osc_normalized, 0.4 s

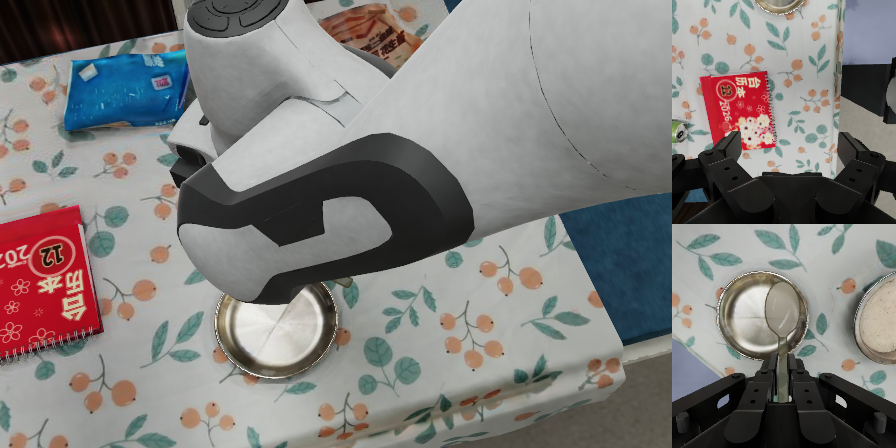R 352 -33 139, -5 -8 -100, 75 -66 1, 8. L 327 244 309, -1 2 -100, -100 2 1, 85. Camera 6 25 814, 47 -13 -87, -25 -97 1

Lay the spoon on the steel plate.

[-0.030, 0.055, -0.351, -0.017, 0.014, 0.005, 0.99, 0.000, 0.000, 0.000, 0.000, 0.000, 0.000, -1.00]
